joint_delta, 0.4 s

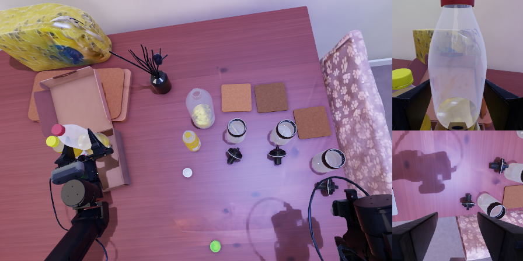R joints 15 83 99 -95 -1 100, 241 -234 250, 17 7 -98, 98 9 18, 56. L joints 9 101 39 61 -9 -1, 462 419 188, 94 34 0, 34 -94 0, 65. Camera 298 -5 851, 25 12 -96, 1 -99 -12

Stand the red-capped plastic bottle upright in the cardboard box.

R494501508495504490501 L501568481591504501459
